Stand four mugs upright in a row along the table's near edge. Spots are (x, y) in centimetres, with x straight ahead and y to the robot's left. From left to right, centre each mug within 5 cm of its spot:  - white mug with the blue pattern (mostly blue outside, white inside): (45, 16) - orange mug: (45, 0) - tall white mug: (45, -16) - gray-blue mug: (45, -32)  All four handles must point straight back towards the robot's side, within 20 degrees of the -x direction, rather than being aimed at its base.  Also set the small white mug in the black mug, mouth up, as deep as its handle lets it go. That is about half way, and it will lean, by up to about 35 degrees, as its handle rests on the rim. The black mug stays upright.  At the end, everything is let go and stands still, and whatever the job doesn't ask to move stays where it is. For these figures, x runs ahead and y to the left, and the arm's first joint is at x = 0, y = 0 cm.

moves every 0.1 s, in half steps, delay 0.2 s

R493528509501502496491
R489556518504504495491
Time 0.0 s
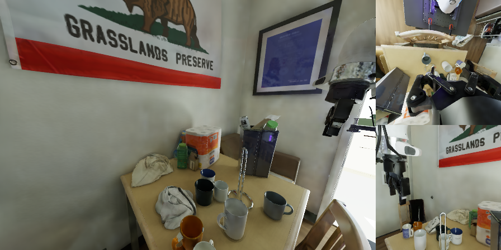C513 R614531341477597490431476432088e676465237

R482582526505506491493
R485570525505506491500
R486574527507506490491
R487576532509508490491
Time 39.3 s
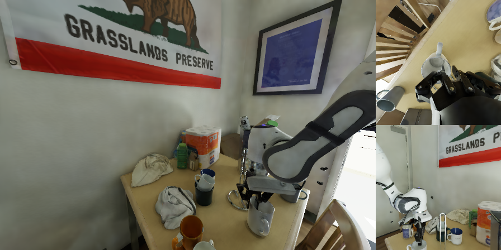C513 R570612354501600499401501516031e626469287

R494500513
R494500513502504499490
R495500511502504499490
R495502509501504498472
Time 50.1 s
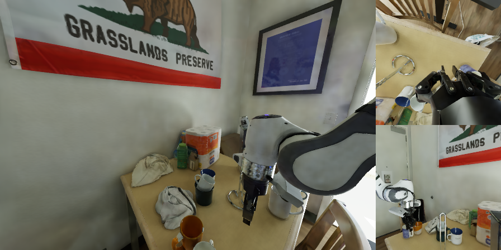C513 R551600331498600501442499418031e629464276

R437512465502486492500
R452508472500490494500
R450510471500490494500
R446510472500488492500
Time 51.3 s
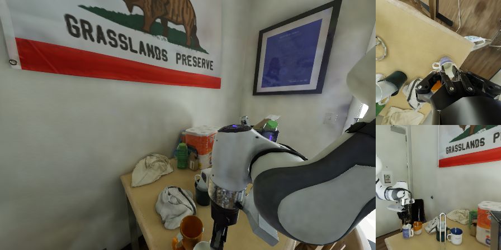C513 R522604313497600501455499411031e614471278

R474506490502492492500
R481504495502494492500
R487502496502494492500
R490500499502496492500
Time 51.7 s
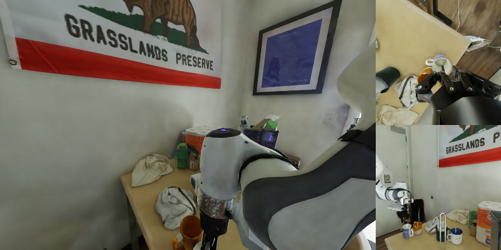C513 R515606309497600500458499409031e610474279

R492500500502496492500
R494500498502496492500
R494500498504496493500
R494500498504496493500
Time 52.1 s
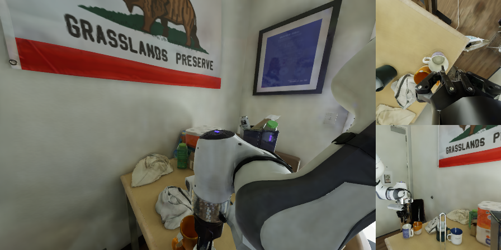C513 R511606308497600500460499408031e607475279

R500500500504496493500
R505500504502496492500
R510498507502498492500
R512498510502498492500
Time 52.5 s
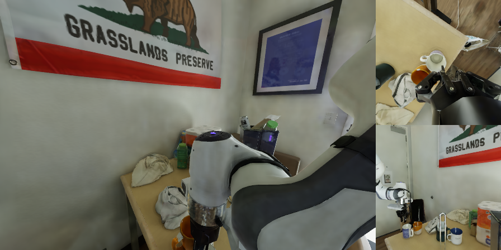C513 R509607306497600500460499408031e606476279

R512496510502498492500
R512496510504498493500
R510498509504498495500
R507498506
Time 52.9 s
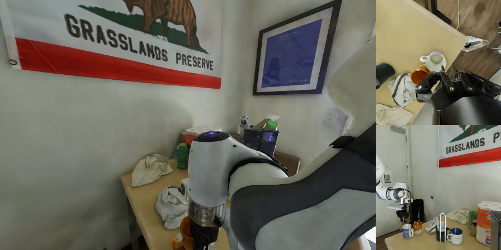C513 R510607307499600500461500408031e606476279

R505500504
hold
hold
hold
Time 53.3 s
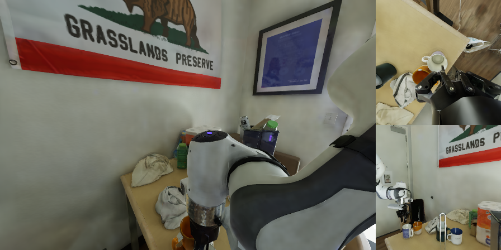C513 R511606307501600502462502408031e606476279

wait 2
R501530498
R501560496
R502588494
R497576497
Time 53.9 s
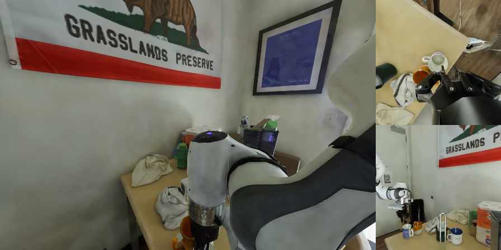C513 R511607308501600502462502408031e605477279

R494564498
R493546502
R490526505
R490514505
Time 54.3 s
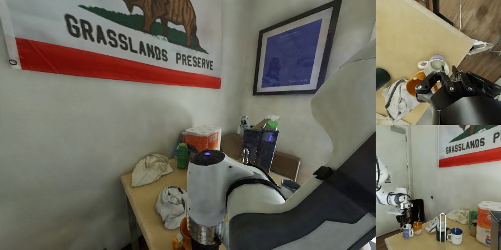C513 R512618306503600501462502408031e601481281

R488506505503500505495
R488504505503500505495
R488504505503500505490
R491506504503500505494
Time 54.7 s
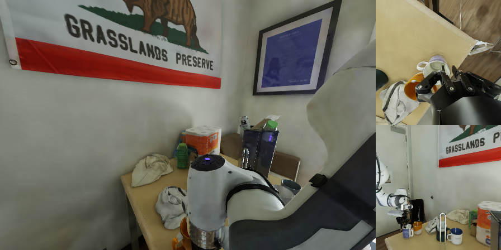C513 R512620306503600500462502408028e600482282

R493506502501500502476
R496504501501500502480
R498502499501500502484
R498500499500500500493
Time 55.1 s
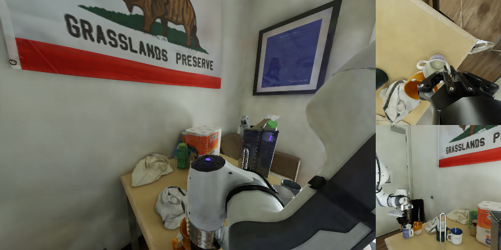C513 R511621307501600501462502408012e600482282

R500500500500500500493
R502500501500500500493
R502500501
R502500501
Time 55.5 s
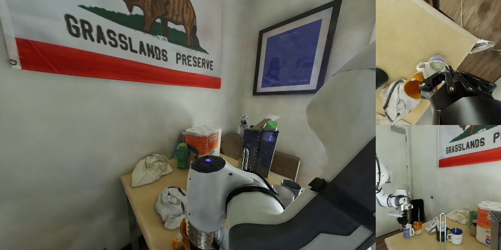C513 R511621307501600502461502408006e600482282

R502500501
R502500501
R501492498
R501482498
R501468496
R500454494
R499434496500510500493
R497416495498520499493
R504410493499536498493
R509410490497546497493
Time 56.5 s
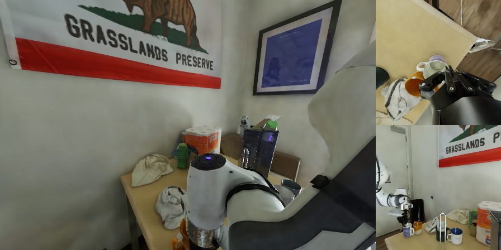C513 R510618307500600502458502409006e601481281

R518418488497552497493
R527426487497554497493
R537434488497556497493
R547440488497558495493
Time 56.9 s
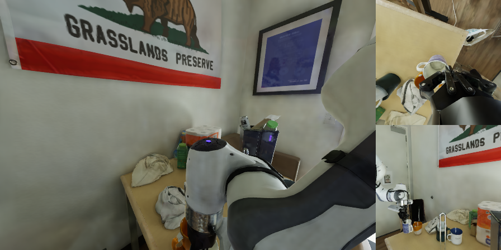C513 R509608308499600502438502421006e604477278

R559448492497558495493
R564452493495558496493
R569456499495556496493
R572460504495556496493
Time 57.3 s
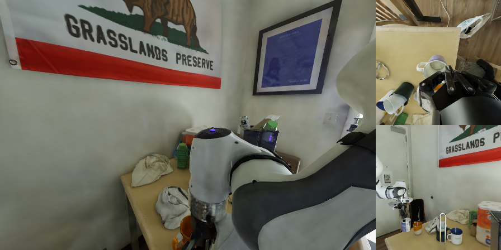C513 R512604308500600503421502439006e607474276

R573466508497558497493
R574470509497558497493
R572476510496558499493
R570480512496556499493
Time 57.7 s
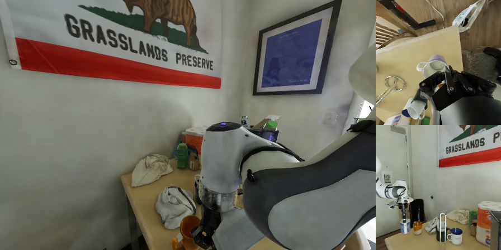C513 R520602312501600502407502464006e611472275

R566486515496556501493
R563492518496558501493
R559498519495558503493
R557502520497558503493
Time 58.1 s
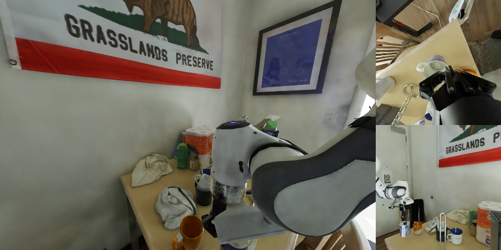C513 R528603317503600502400503492006e615470275

R552508521497556503493
R552512523497556503493
R548516522497558503493
R541522522497556503493
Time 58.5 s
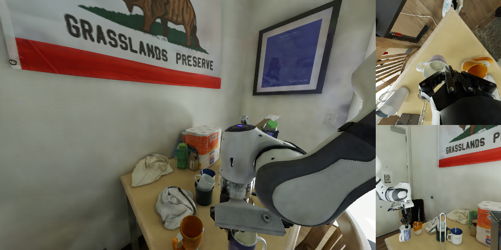C513 R536606322503600501402503521006e616469276

R530514513497542503493
R523518509497538503493
R517518505495536503493
R515520504495534503493
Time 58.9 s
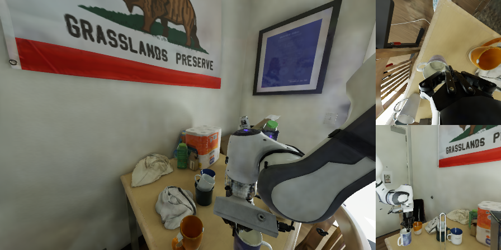C513 R541610327503600501410502544006e616470277

R513514504495526503493
R510512503497522503493
R508510500497520503493
R507508498498520501493
